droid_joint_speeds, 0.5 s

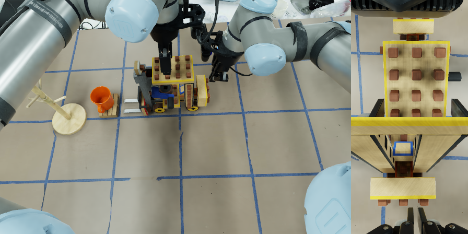R joints 94 -66 90 -117 -76 -87, 623 -123 145, 0 26 -97, 100 2 1, 10. L joints -110 -117 -66 -87 92 69, 603 26 267, 0 3 -100, -100 -2 0, 84. Camera 177 -20 802, 42 4 -91, -2 -100 -5

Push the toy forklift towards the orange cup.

[0.01, 0.03, 0.04, -0.07, -0.02, 0.01, 0.42, 0.00, 0.00, 0.00, 0.00, 0.00, 0.00, 0.03]
